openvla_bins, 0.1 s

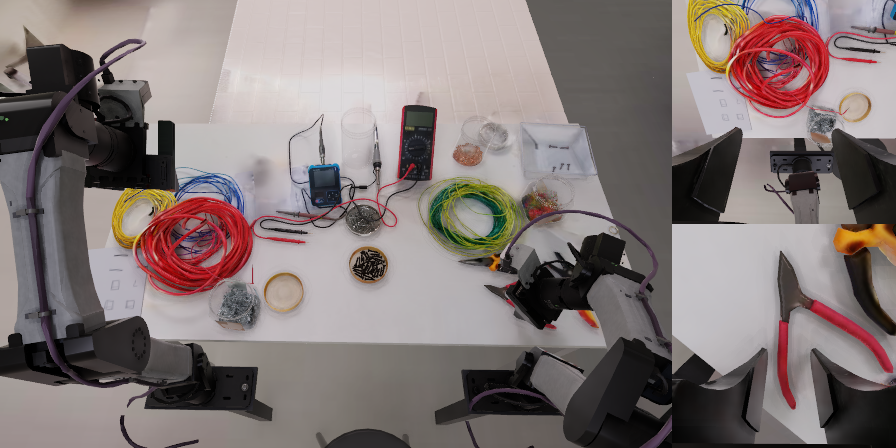R 391 170 837, -32 16 93, 65 -68 34, 42. L -308 -67 652, 2 -1 100, 100 3 -2, 87. Camera 843, -2 -49 -87

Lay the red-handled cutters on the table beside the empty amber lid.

128 128 128 128 128 128 122 128 128 128 128 128 128 255
